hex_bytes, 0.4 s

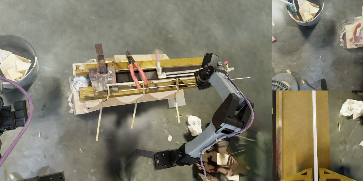R 688 955 297, 49 87 7, 17 -2 -99, 2. L -170 662 81, -7 89 46, 99 0 15, 93. Camera 973, 31 93 22, 95 -32 0

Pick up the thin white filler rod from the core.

A4D7D39518098027EFFFF800800800800800800000
